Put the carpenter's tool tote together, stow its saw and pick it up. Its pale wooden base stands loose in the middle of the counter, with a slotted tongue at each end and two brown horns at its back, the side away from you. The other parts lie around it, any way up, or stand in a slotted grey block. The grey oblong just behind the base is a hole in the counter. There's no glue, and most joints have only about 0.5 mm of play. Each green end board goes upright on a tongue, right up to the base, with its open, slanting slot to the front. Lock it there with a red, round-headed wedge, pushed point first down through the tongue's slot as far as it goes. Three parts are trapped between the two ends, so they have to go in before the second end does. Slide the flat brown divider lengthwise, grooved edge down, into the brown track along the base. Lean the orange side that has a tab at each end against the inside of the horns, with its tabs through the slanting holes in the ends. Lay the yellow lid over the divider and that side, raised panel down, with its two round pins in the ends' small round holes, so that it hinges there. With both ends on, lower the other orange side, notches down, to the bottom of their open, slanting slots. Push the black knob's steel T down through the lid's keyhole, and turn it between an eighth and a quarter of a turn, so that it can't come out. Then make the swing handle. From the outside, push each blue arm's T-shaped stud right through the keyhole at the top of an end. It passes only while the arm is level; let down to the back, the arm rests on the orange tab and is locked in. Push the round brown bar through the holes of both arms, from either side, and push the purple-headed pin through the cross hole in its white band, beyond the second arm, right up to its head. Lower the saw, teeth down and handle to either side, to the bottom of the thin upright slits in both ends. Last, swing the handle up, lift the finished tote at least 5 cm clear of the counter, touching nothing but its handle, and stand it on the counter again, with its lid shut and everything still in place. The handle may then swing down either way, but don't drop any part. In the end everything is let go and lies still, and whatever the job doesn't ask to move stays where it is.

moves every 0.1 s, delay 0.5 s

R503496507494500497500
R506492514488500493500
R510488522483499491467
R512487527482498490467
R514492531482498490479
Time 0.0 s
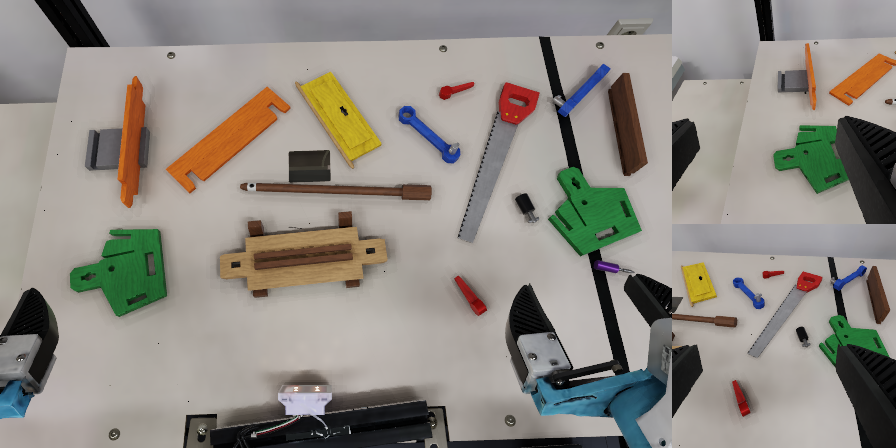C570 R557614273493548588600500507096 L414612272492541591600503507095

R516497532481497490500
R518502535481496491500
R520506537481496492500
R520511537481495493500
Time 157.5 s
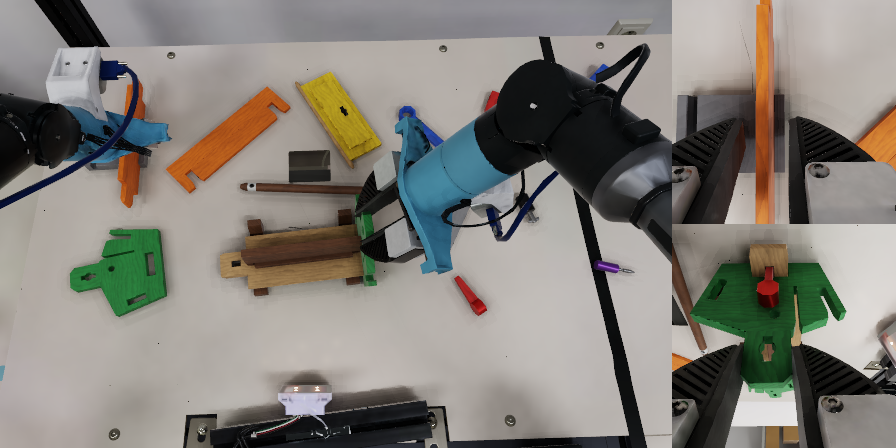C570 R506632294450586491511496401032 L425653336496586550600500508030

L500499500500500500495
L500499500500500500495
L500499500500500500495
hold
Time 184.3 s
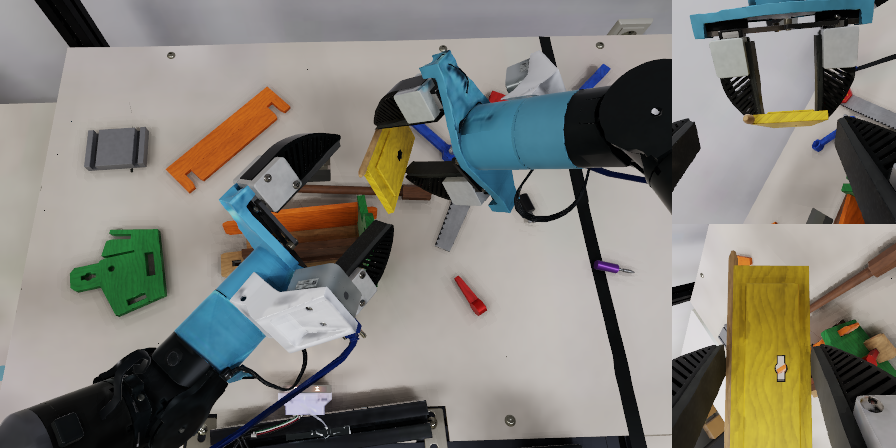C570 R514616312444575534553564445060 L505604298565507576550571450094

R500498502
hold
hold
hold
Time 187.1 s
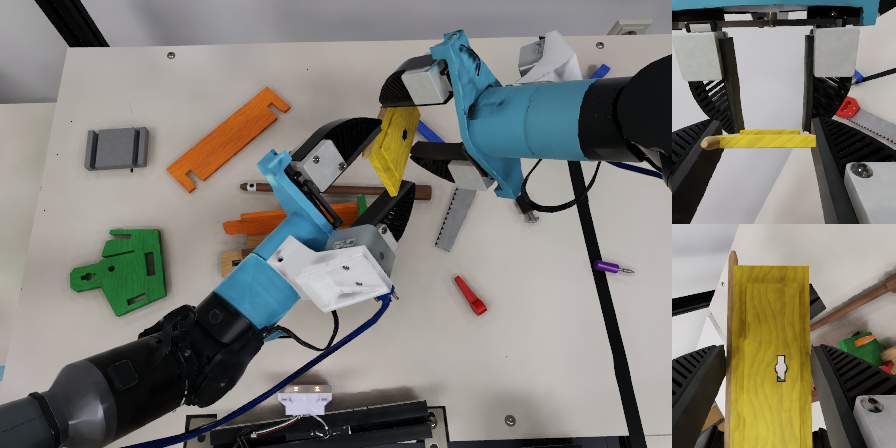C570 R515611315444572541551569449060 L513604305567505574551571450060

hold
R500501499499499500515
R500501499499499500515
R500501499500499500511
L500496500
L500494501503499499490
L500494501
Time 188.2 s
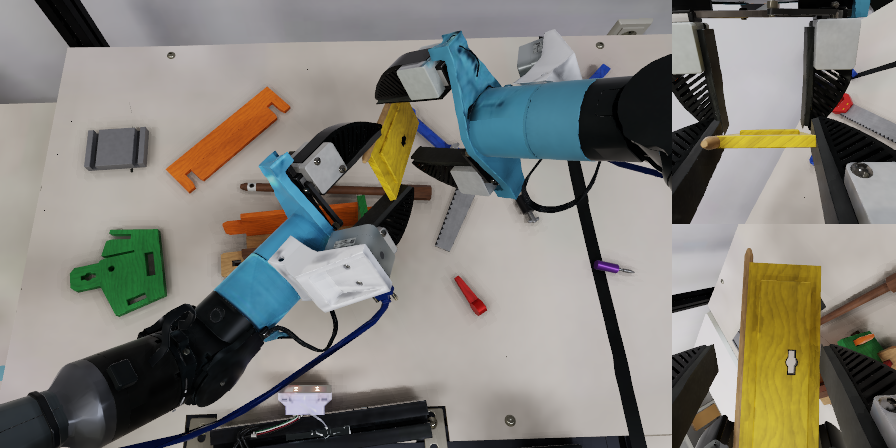C570 R515611315443572540552569450073 L513606305567508574550570448060

R515484489
R517480486
R515479487
R511483479500501498500 L488493504496498498490
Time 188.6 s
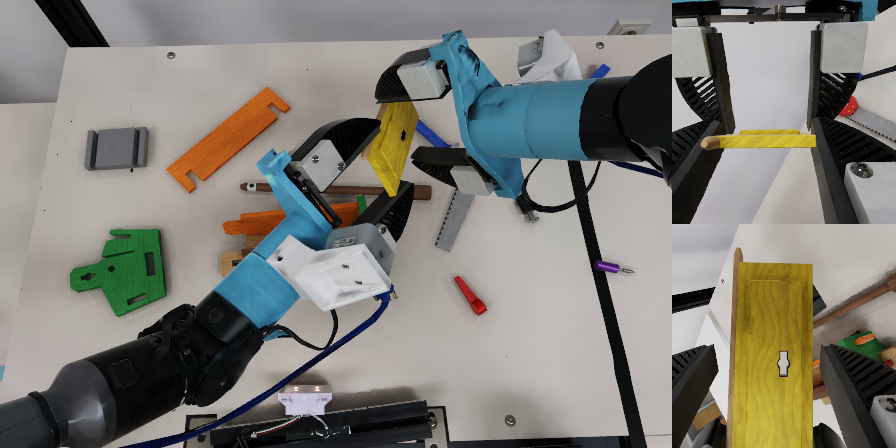C570 R515610315443572540551569450073 L512604306566505575551570450060

R508485469500502497500 L476486508493496496490
R507487461500502497500 L466480510490494494490
R505495468 L472484508491495495490
R503502467499501498500 L469490506490494496490
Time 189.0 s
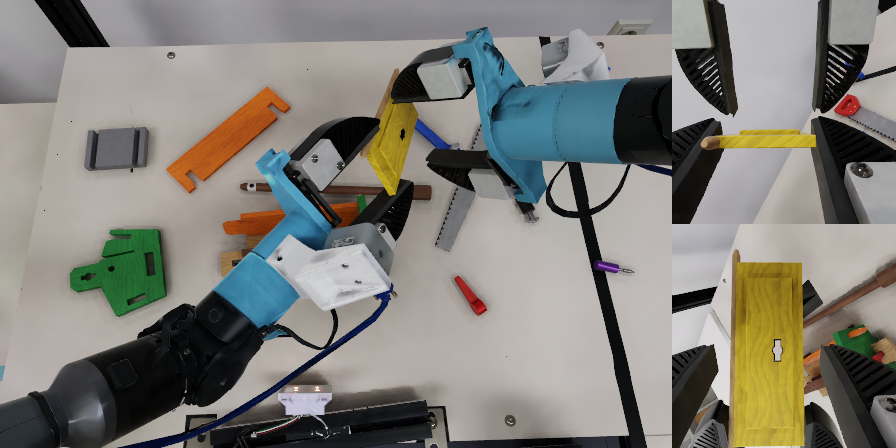C570 R519607312443571540550569449073 L512604306566505575551571451060

R501506463499501497500 L464495506488494498490
R501508457500502497500 L459495506486493498490
R501506468500502497500 L468497504489494498490
R504509469501502498500 L469500499488495498490
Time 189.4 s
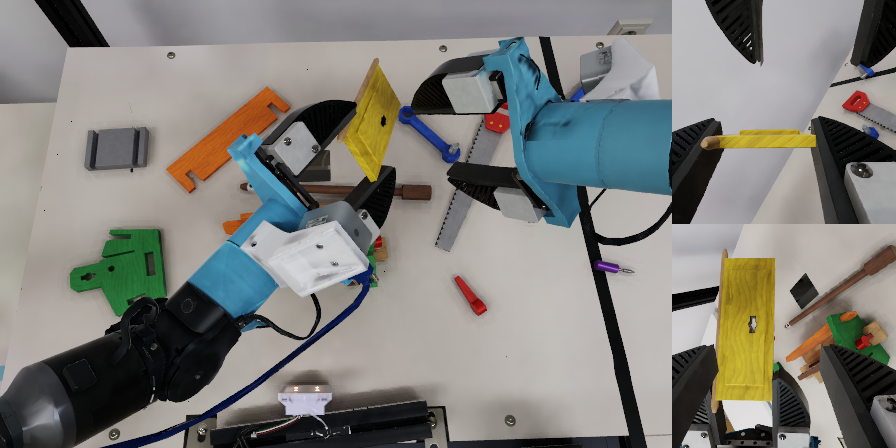C570 R522600304445571543550570449073 L505600308563507578555566450060

R506511467501503498500 L468501496486496498490
R507514461502503498500 L464503494484496498490
R505510473502503498500 L474503495488497498490
R508512475502504498500 L479504491488498497490
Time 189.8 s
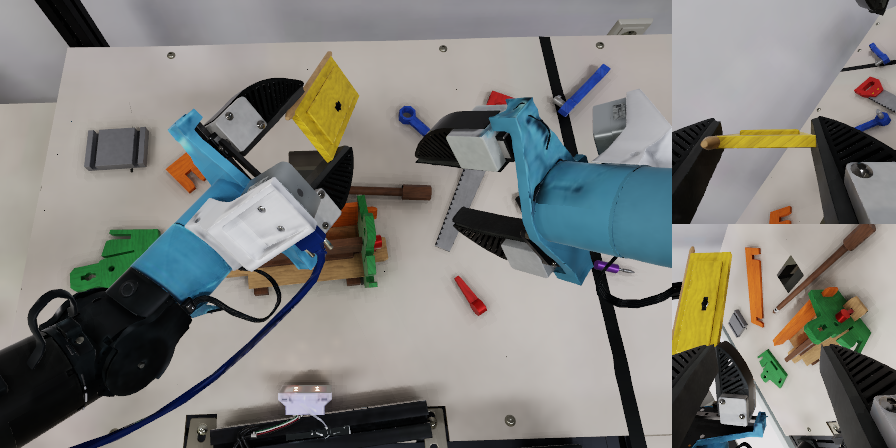C570 R522601291446572543551569448073 L494597311557514581561559447060

R511514474503504499500 L480504488487499496490
R513518469504505499500 L478505485484499495490
R509514479503503499500 L478506481481499492490
R506507491 L481507476479499489490
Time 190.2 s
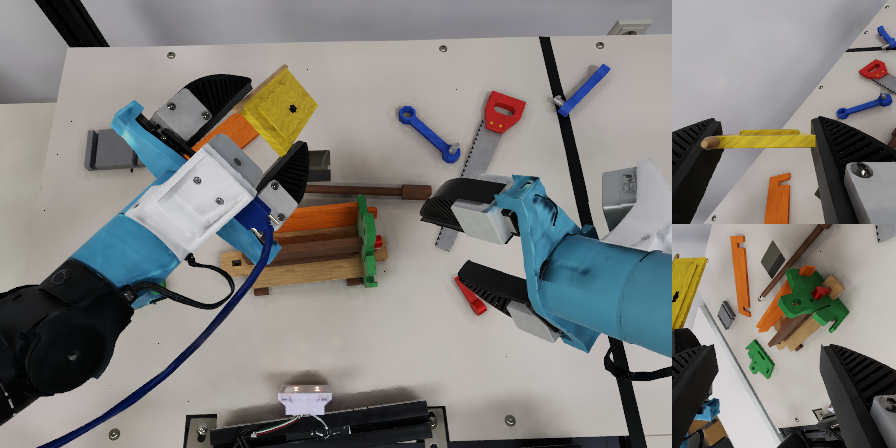C570 R523604279448573544551568448073 L483597311552523582567549444060

R504501501 L486506474477499486490
R502500503 L490505473477499484490
R502500503 L495505474477499483490
R502500503 L498503474478499483490
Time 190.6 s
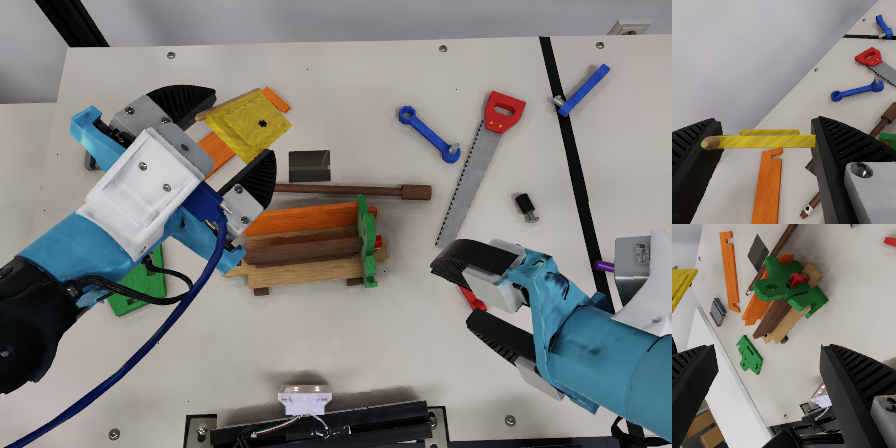C570 R525608269450572548550570449073 L475599309551533580570538440060

R502501503 L501502476478498483490
R501501502 L502501477478498483490
L503501478478497483490
L504500479479496483490
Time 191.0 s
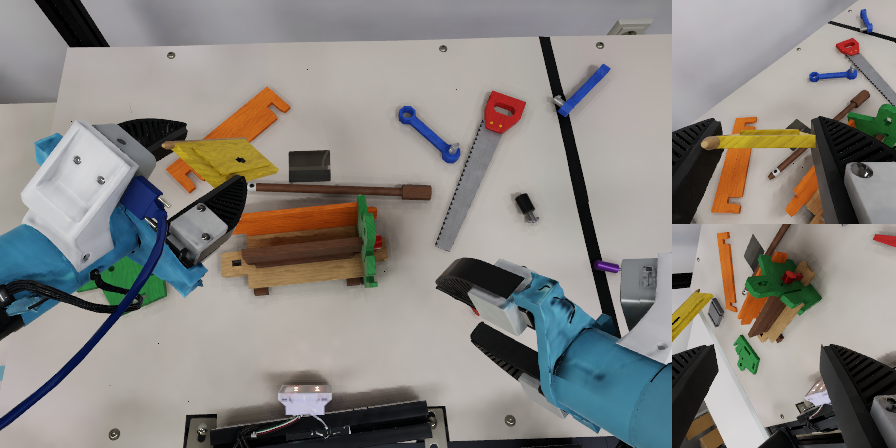C570 R526609267450571549550570449073 L469602302553544573576514436060

L505500480479496483490
L505500481478496484490
L505500482478495484490
L505500483478495484490
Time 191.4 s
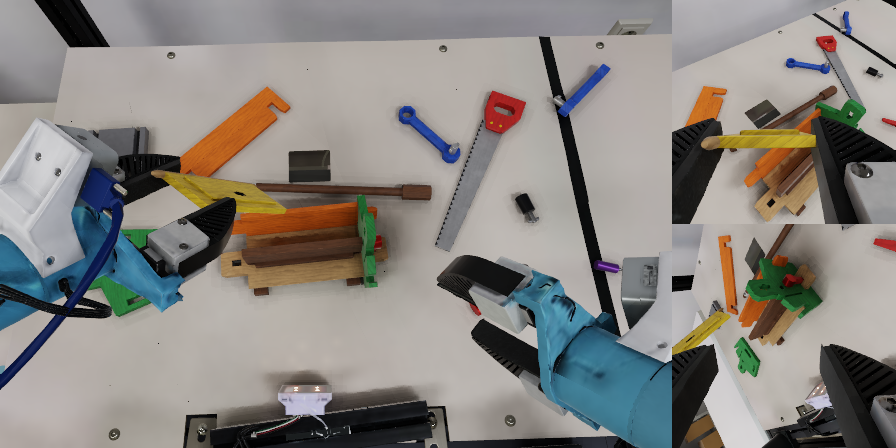C570 R527609268451571550550570449073 L468604296558550564579486440060

L505501484478495485490
L505501485477495485490
L506502487476494485490
L506503488476494486490
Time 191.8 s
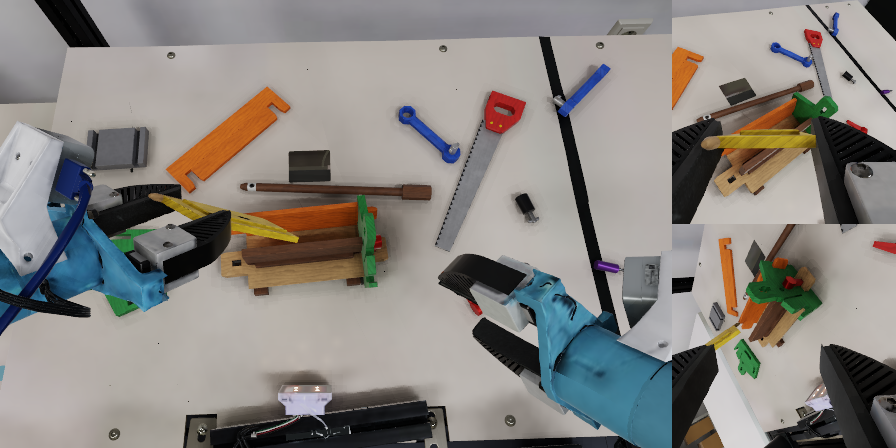C570 R527609268451571551550570449073 L468606291562554557578461452060

L506503489476493486490
L506503490476493486490
L505502491476493486490
L505502492476493487490
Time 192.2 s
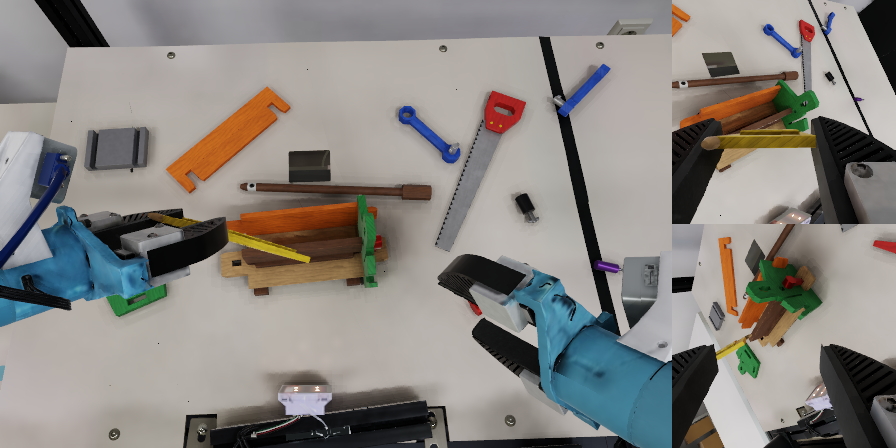C570 R527609268451571550550570449073 L468607288566556550574440469060

L505502493476493487490
L505502493476493487490
L505502494476493487490
L505502494476493487490
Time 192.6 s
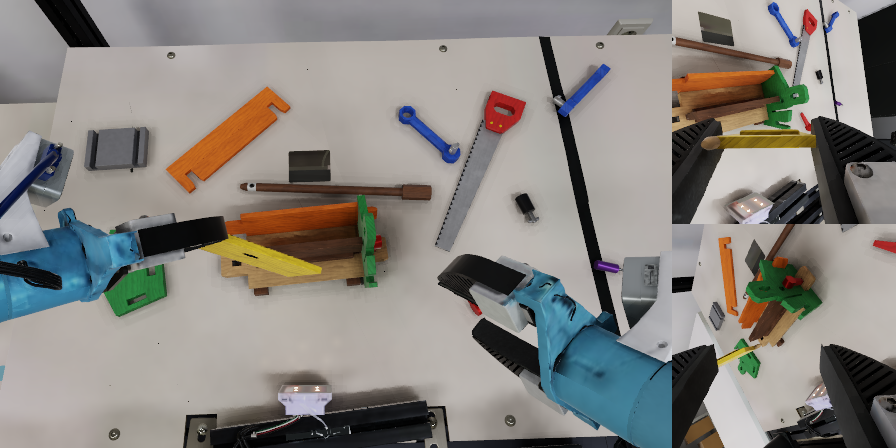C570 R527609268451571550550570449073 L468609286569558544567426493060

L505502495476493488490
L504503496476493488490
L504503497476492488490
L504503498476492488490
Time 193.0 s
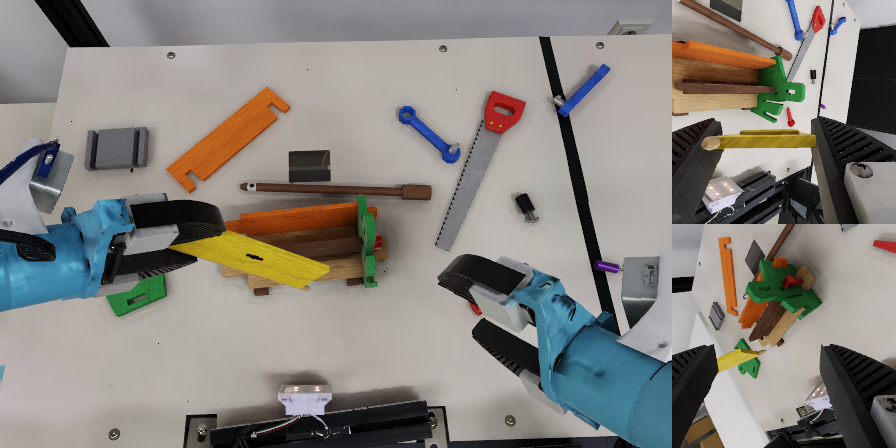C570 R527609268451571550550570449073 L468611285571559538557420519060

L504503499476492488490
L504504500476492488490
L503505502476492489490
L502506504476491489490
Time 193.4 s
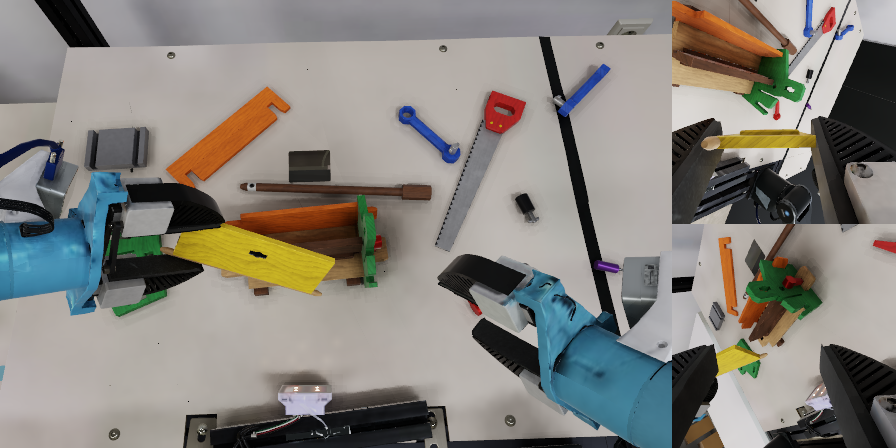C570 R527609268451571550550570449073 L468614285574560532544422544060

L502507506476490489490
L502508506476490489490
L502510507476490489490
L502511507476491490490
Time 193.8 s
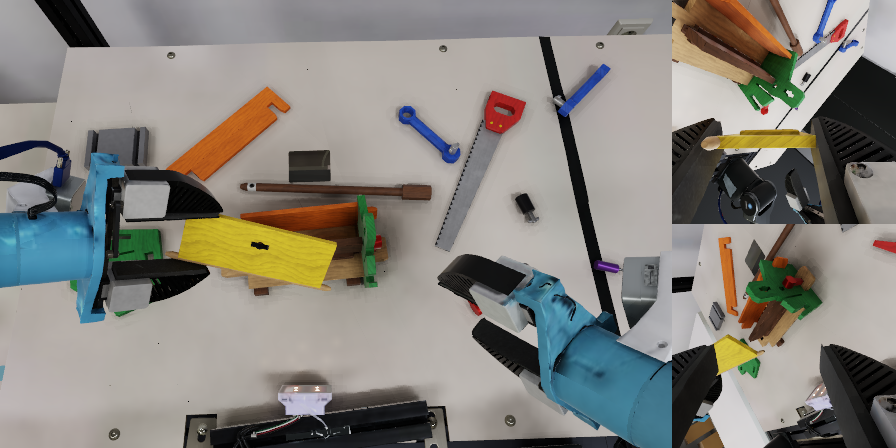C570 R527609268451571550550570449073 L468617287576559527530432567060

L503514507476491490490
L504515506476492489490
L506518506476492489490
L507518505477493489490
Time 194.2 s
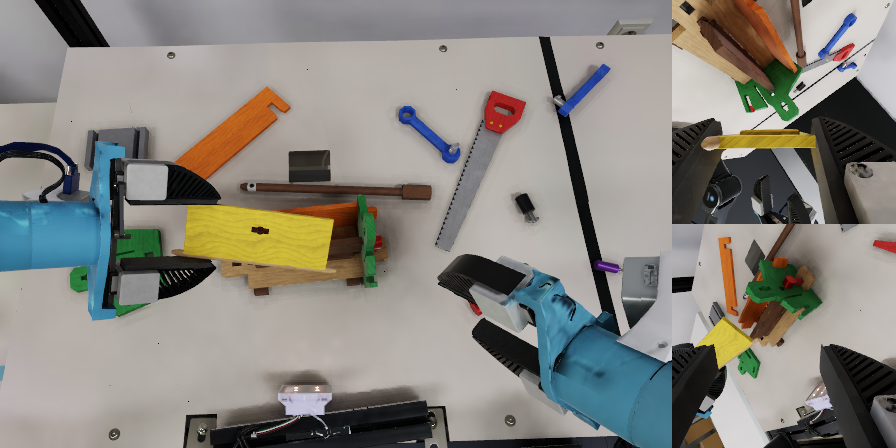C570 R527609268451571550550570449073 L467622290577559523514448585060

L507512502483496491490
L507509500487498493490
L507507499490499494490
L507506499490499494490
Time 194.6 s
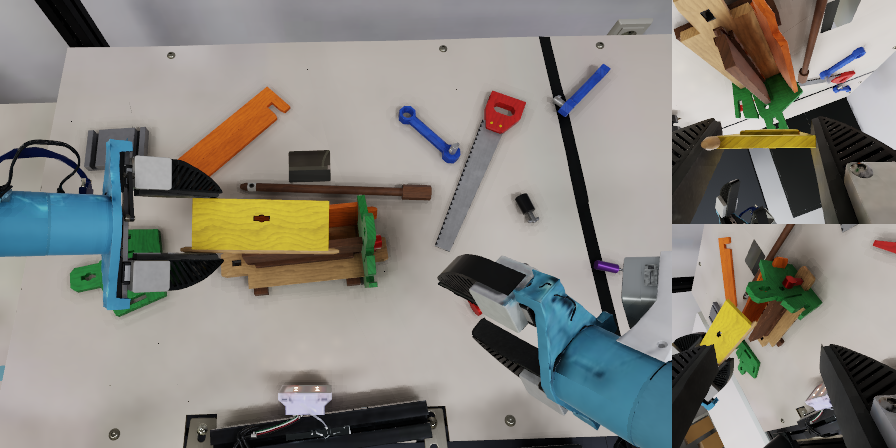C570 R527609268451571550550570449073 L466629293579558519499470595060

L506505499491499495490
L506504499493500495490
L507503498494500495490
L507503498494500495490
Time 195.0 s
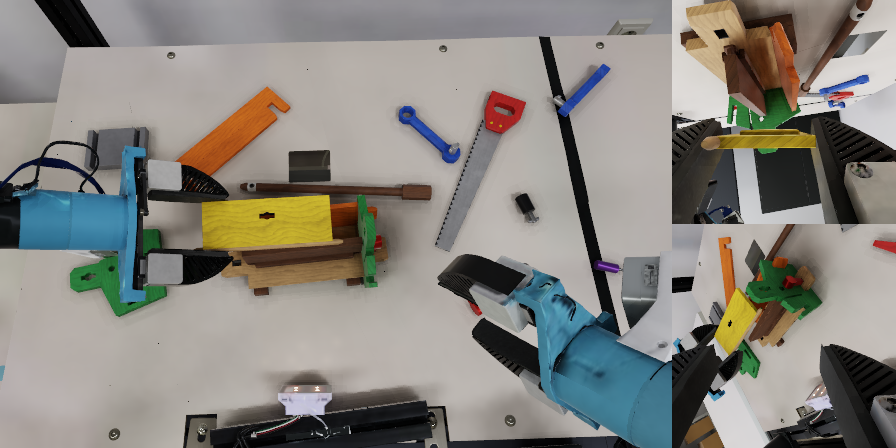C570 R527609268451571550550570449073 L467636295581557514491488599060

L507503498494501496490
L507501497495501496490
L506498497496501496490
L506496497497501496490
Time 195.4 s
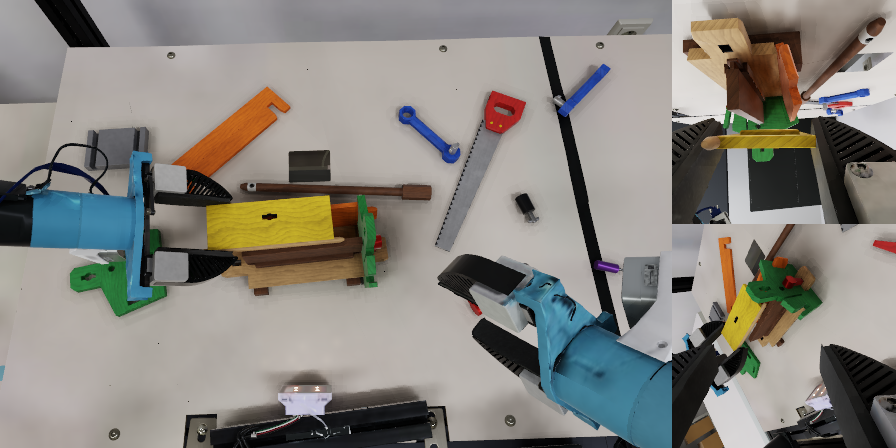C570 R527609268451571550550570449073 L468639295582556512489496599060

L505495497498501496490
L505494496498501497490
L505494496498502497490
L505494496498502497490
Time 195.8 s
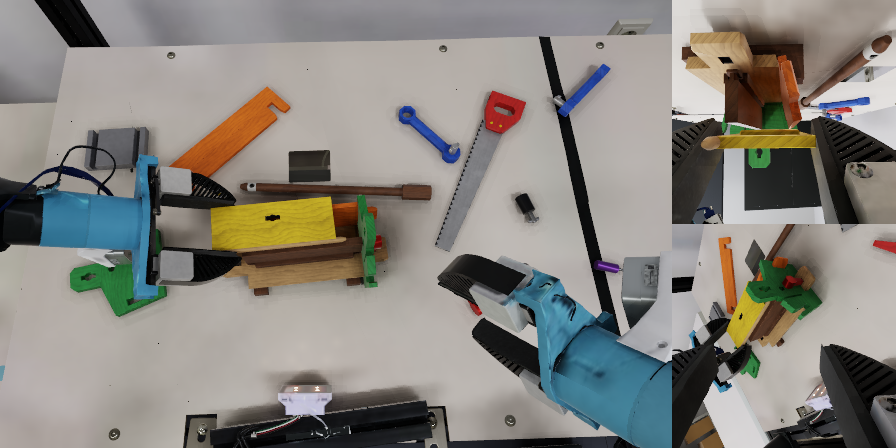C570 R527609268451571550550570449073 L468642296582556510487500599060

L504495496499502497490
L503497497
L502499498
hold
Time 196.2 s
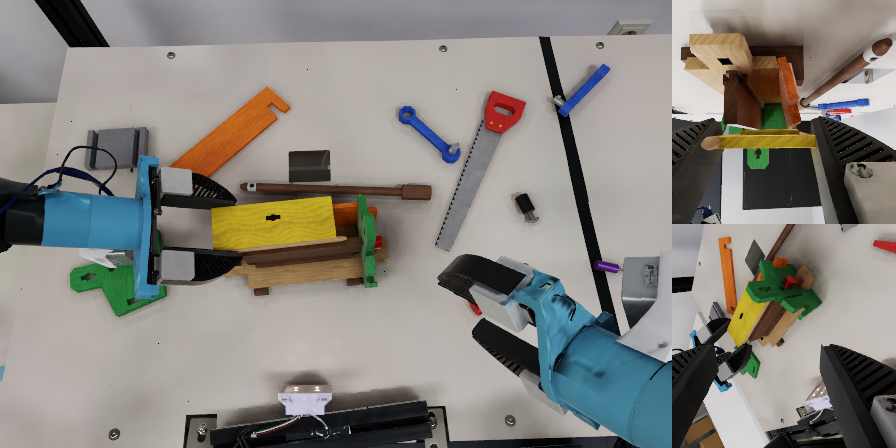C570 R527609268451571550550570449073 L468642296582556510487501599060

hold
hold
hold
L502502500
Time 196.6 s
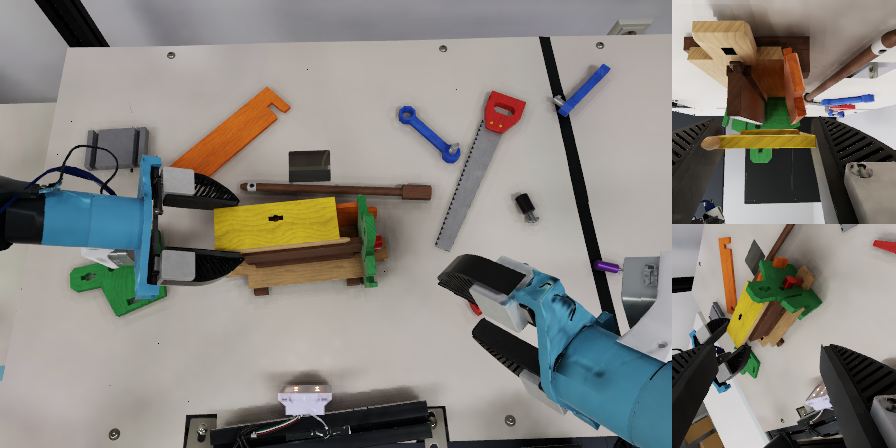C570 R527609268451571550550570449073 L469641295584554509488503599060

L504504500
L504506500
L504507500501500500490
L504509500
L504510500501500500490
L502509500
L500507500
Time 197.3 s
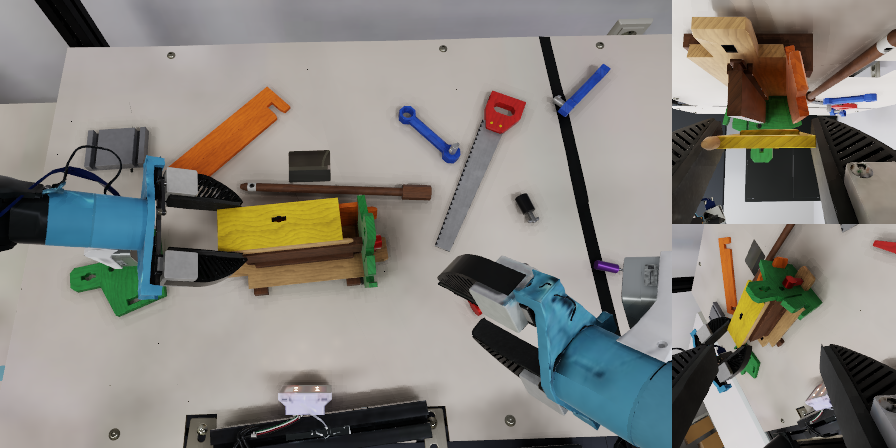C570 R527609268451571550550570449073 L471641295585553508489503599060

L499505500
L498505499
L498504499
L499502499
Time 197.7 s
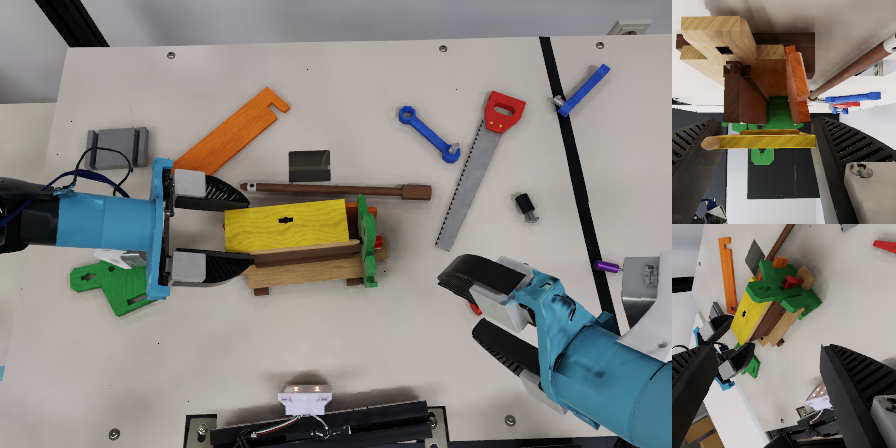C570 R527609268451571550550570449073 L473642295585551508490502599060

hold
hold
hold
hold
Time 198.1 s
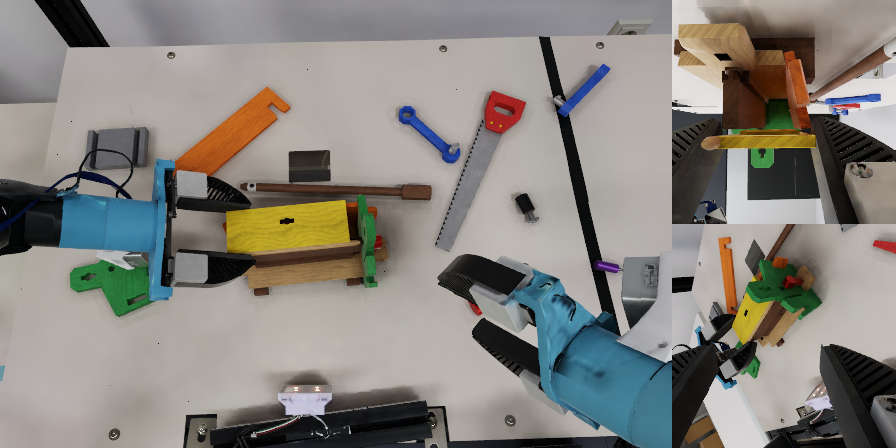C570 R527609268451571550550570449073 L473643295585552508490502599060

L500500500
L500501500
L499501500
L499502500501499500490
L501502501
L503501501
L504501501
L505501500
L505501500
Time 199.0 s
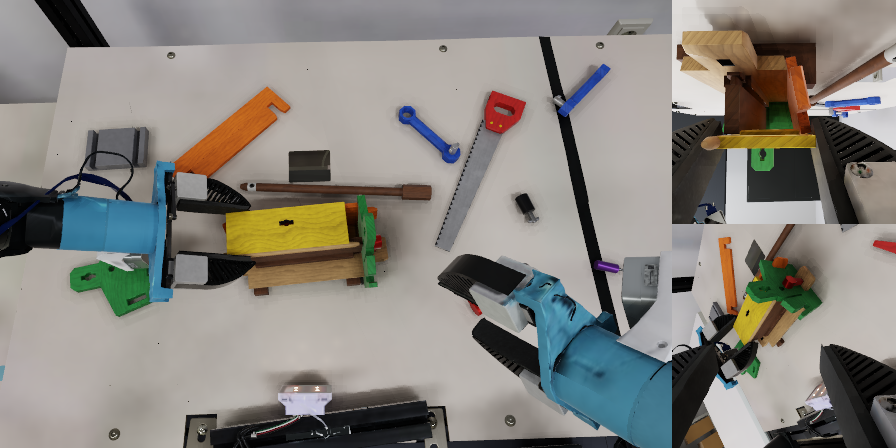C570 R527609268451571550550570449073 L472644295585552508489502599060

L505501500
L506501500
L507501501
L508501501
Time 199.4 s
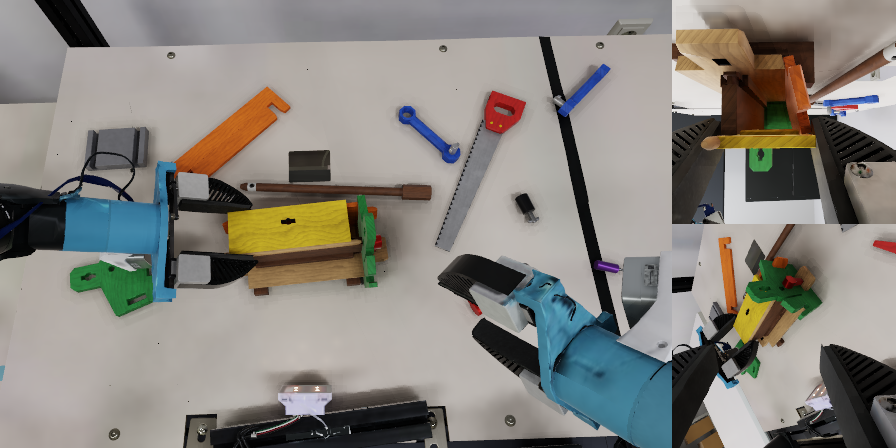C570 R527609268451571550550570449073 L473644295585552509488501599060

L509501501
L508501501
L500500500
L500500500
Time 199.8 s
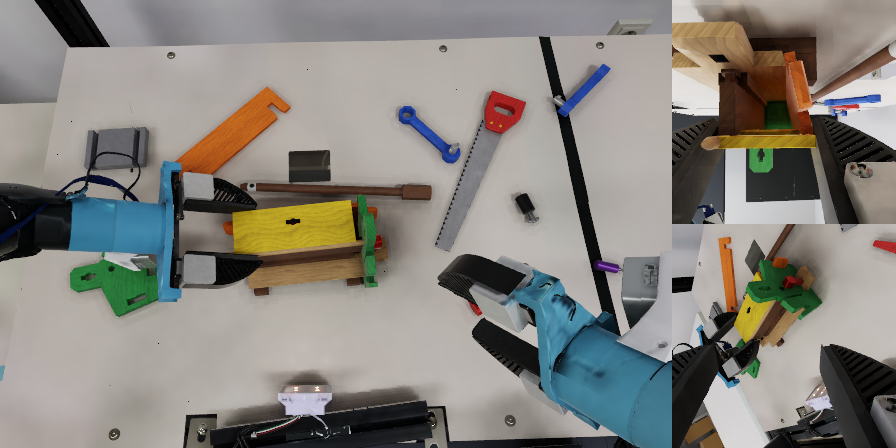C570 R527609268451571550550570449073 L475644295585552509489501599060

hold
hold
L503501500
L506501501
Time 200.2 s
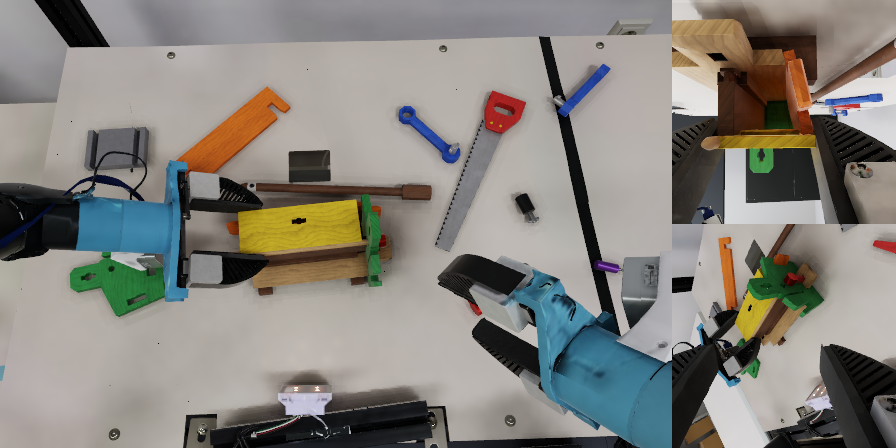C570 R527609268451571550550570449073 L476644295585552510488501599060

L508501501
L511501501
L509501501
L506501501
L503501501
L502501501
L501501501
hold
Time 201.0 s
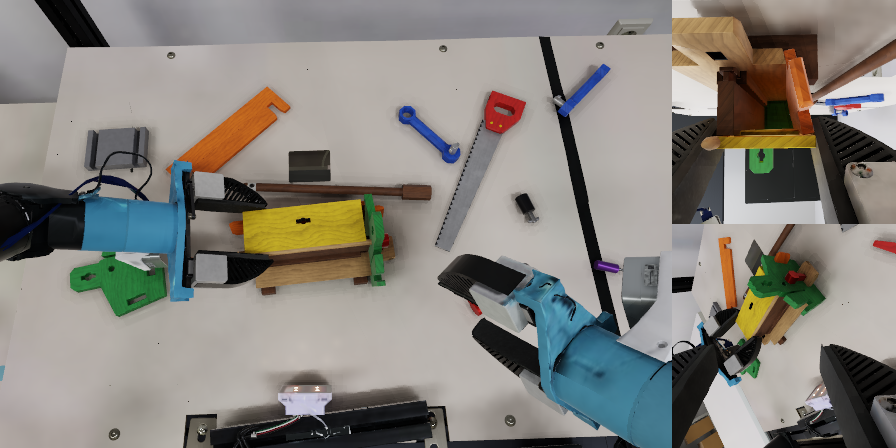C570 R527609268451571550550570449073 L478644295585552510488501599060

hold
hold
L500501501500500500518
L500501501500500500518
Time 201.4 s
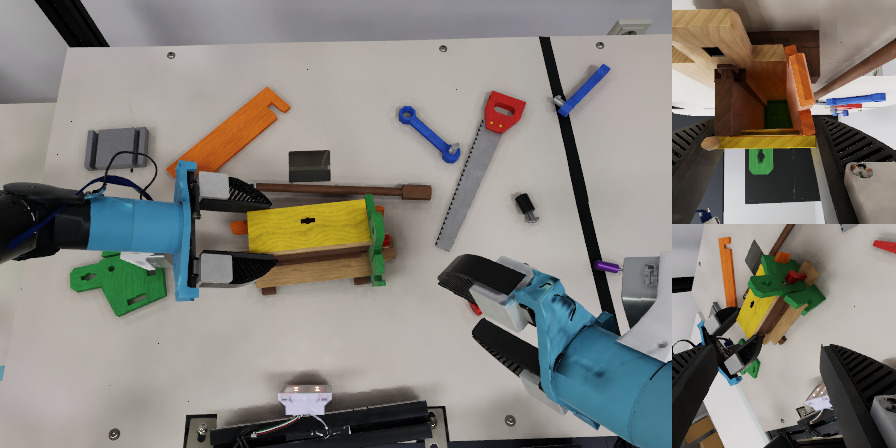C570 R527609268451571550550570449073 L479644296585552510488501599060

L500501501500500500515
hold
L499498501
hold
hold
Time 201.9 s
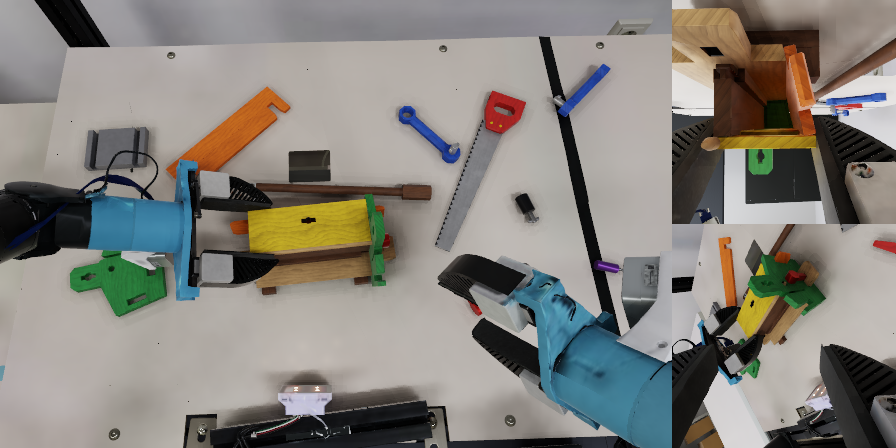C570 R527609268451571550550570449073 L479644296585552509489501599067

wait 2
L489493499
L479488498
L477486496
L481487493
L474491493499501502500
L466494495500500504500
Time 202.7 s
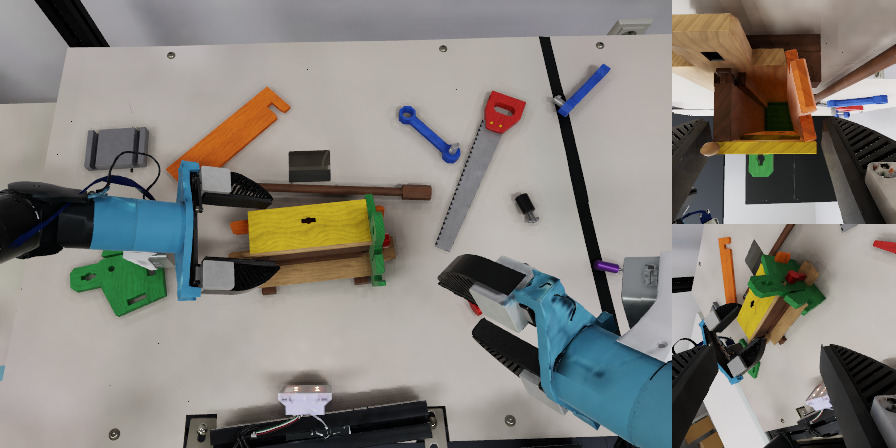C570 R527609268451571550550570449073 L479644296585552509489501599076

L459496496501499505500
L456499496502499507487
L456502495501499507487
L456504495501499508492
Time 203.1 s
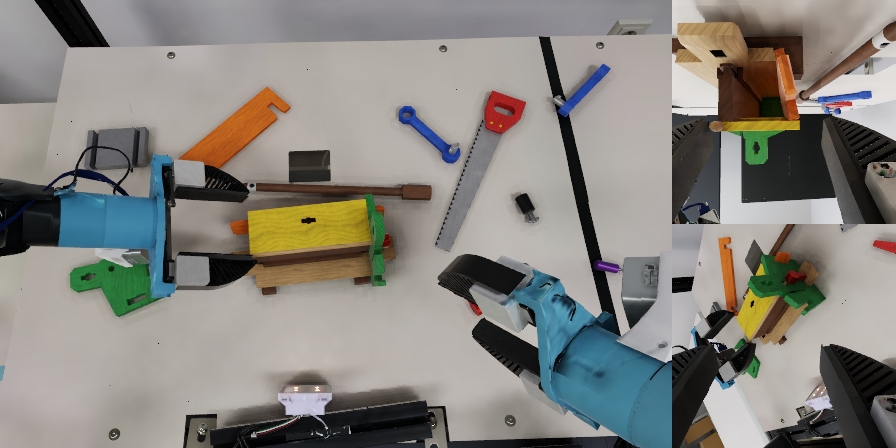C570 R527609268451571550550570449073 L472641296584553511486500599076

L457505494500499509500
L457505493500499509500
L457505492500499509500
L456506490499498510500
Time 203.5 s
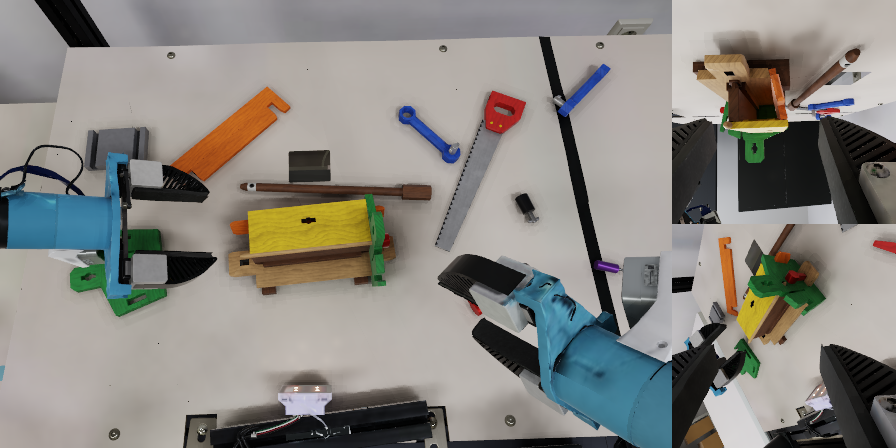C570 R527609268451571550550570449073 L459641297580557515483497599068

L456506489499498510500
L457506488498498510500
L457506486497498510500
L458506484497498510500
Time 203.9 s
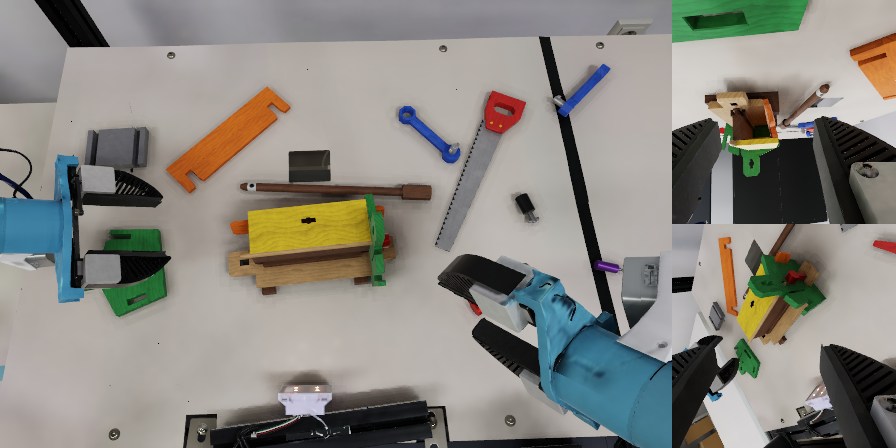C570 R527609268451571550550570449073 L444643297574565519480494598064

L462506483497498509500
L472504486497498506500
L479505485497499505500
L483505485496500504500
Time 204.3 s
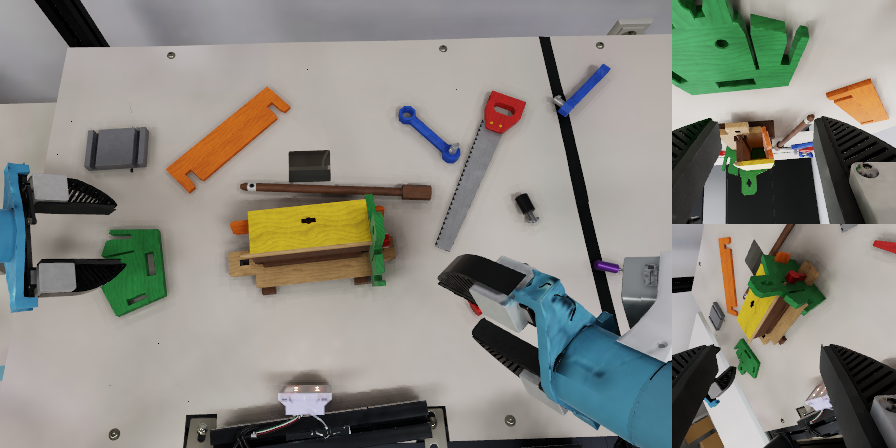C570 R527609268451571550550570449073 L429645295565572521477492597064

L486505485496501503500
L489505486496501503500
L491504487497500502500
L492503489497500502500
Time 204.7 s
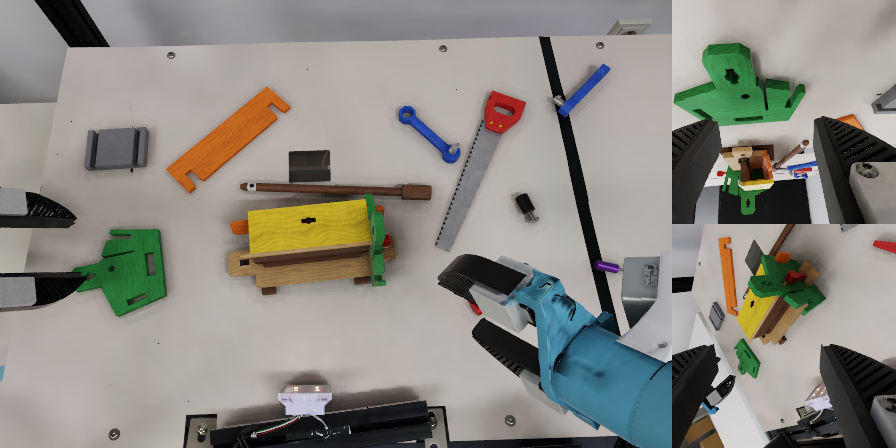C570 R527609268451571550550570449073 L417647291558578522474492596064

L493503489497500501500
L494503489497501501500
L494503489497501501500
L496503490497501501500
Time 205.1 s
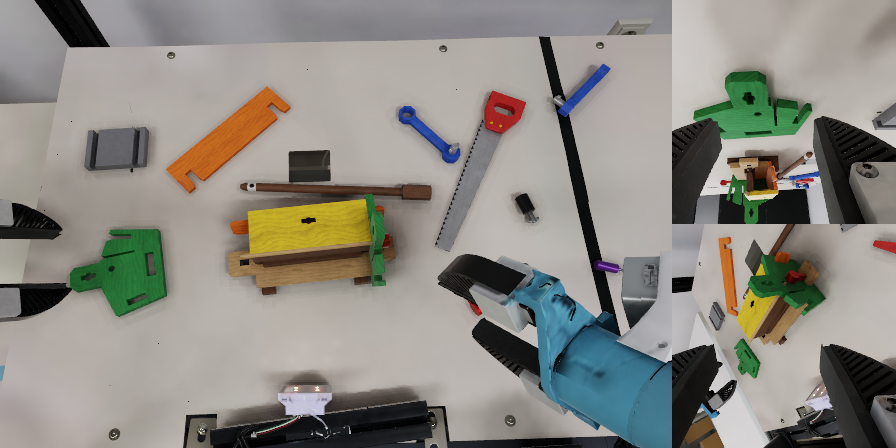C570 R527609268451571550550570449073 L412648288555581520474494596064

L498502492
L500501493
L501501494
L501501495
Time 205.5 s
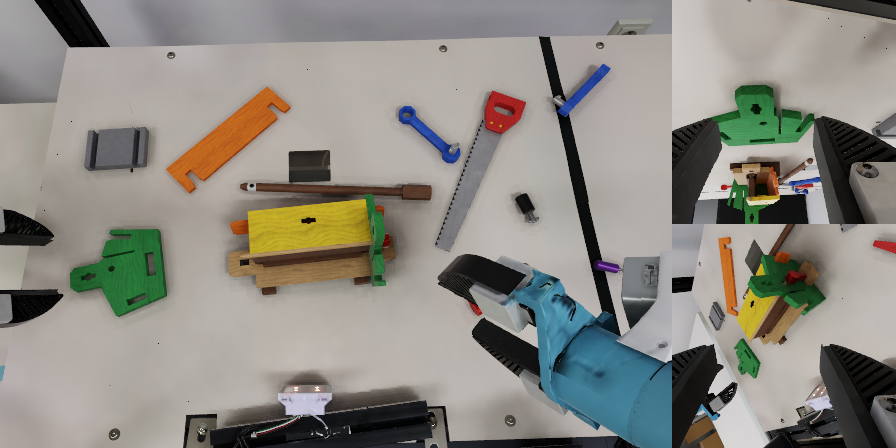C570 R527609268451571550550570449073 L410649286553582520473495596064

L501501495
L501500495
L501500496
L501500498
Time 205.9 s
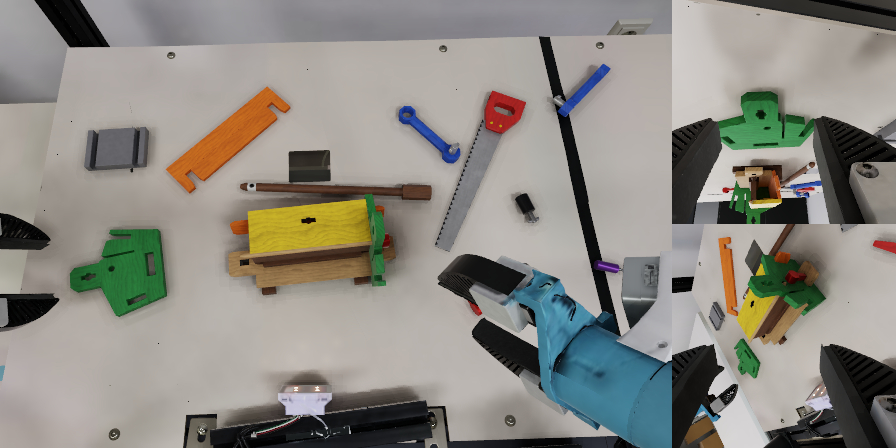C570 R527609268451571550550570449073 L409650285552583519473495596064

hold
hold
hold
hold
hold
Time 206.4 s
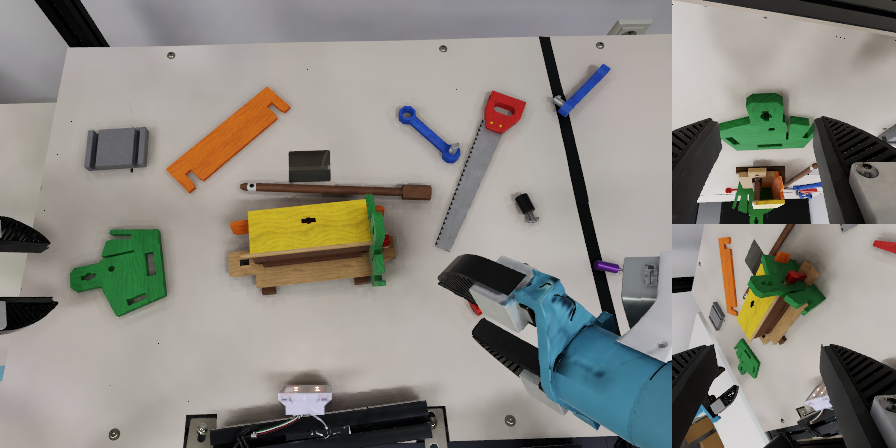C570 R527609268451571550550570449073 L408650284552583518474496596064

hold
L507506500498502497491
L512512500496503495491
L512513500496503494495
L512514501497502496500
L511512503499501497500
L510512504
L507512506
L505512507
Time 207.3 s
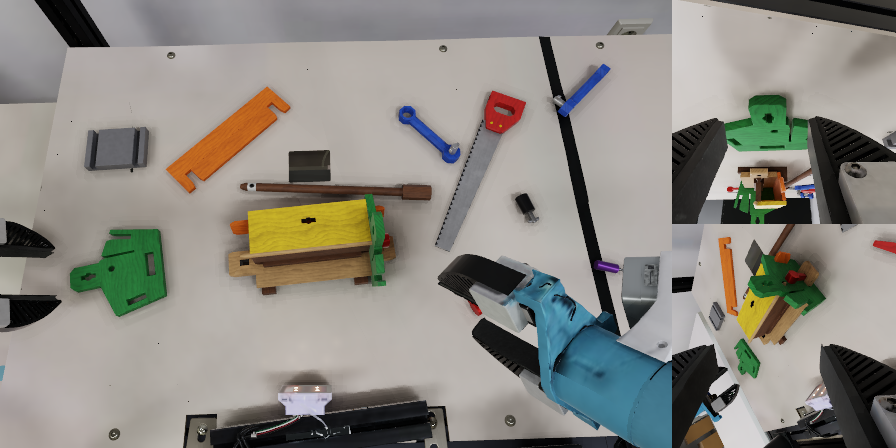C570 R527609268451571550550570449073 L410651283554583515475499597056

L504512508
L504512508
L503511507
L501509506
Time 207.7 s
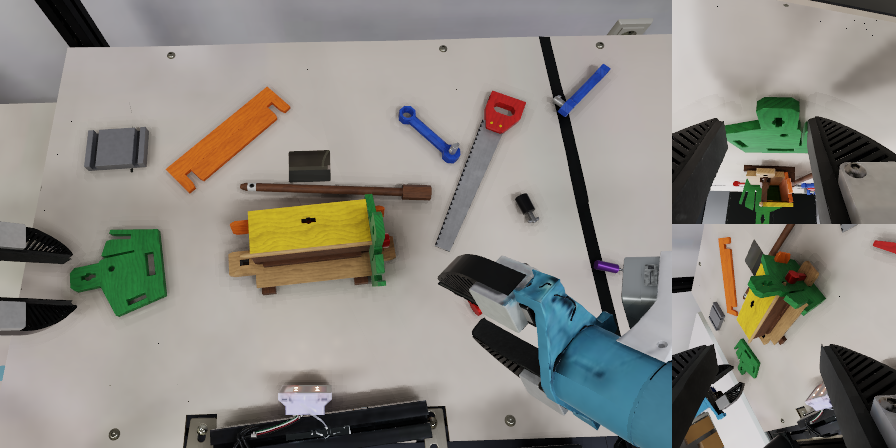C570 R527609268451571550550570449073 L414654282558581511476503597056

L500507506
L499506505
L499505505
L499505505501500501460
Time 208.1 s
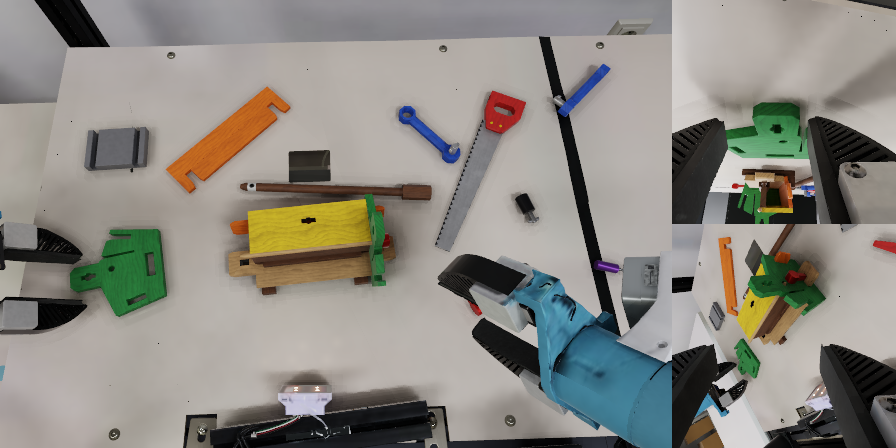C570 R527609268451571550550570449073 L415656283558581511476503597056

L499505505501500501460
L499504505501500501460
L499503504501500501469
L499503503501500501469
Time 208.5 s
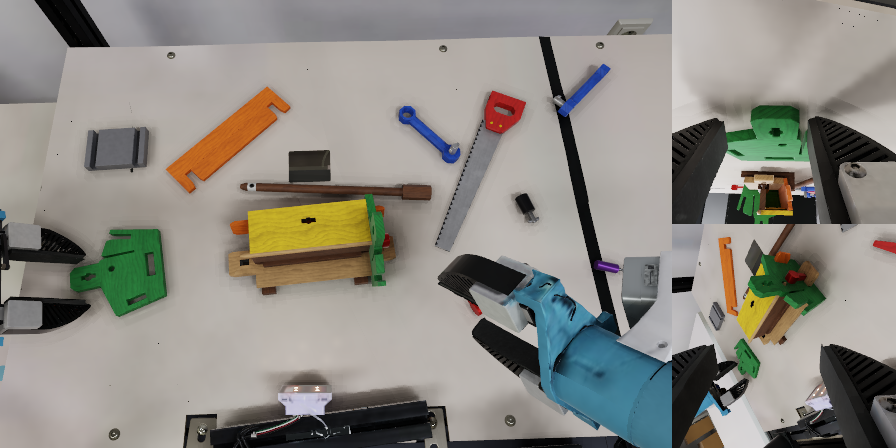C570 R527609268451571550550570449073 L416657283558581512476503597056

L498503503501500501469
L498503503
L499502502
L499502501
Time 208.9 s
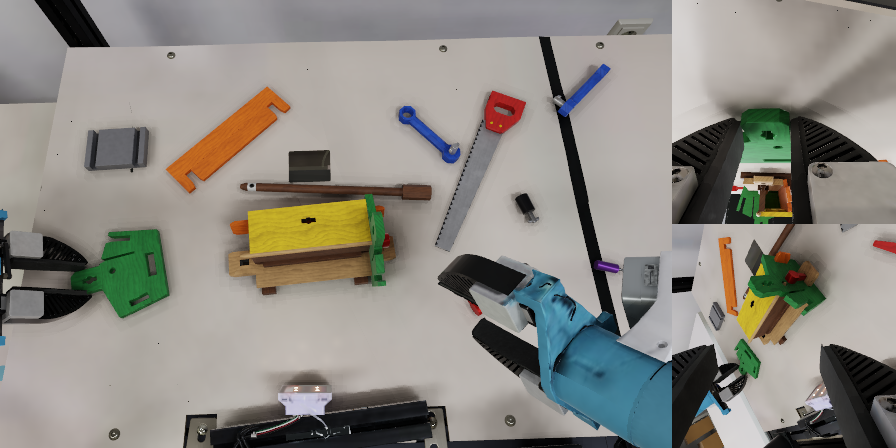C570 R527609268451571550550570449073 L416657283558581512477503597032

L499502502
L499502502
L499502501
L499502501
